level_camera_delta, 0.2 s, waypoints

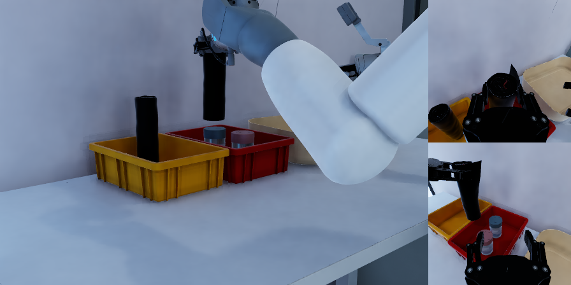R 165 96 1108, -94 20 26, 26 -3 96, 72. L 2 30 1058, -14 23 96, 99 0 15, 47. Camera 290, 0 20 98, 100 0 0

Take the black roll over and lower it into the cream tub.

R486493494499496498500 L511497512500505500455
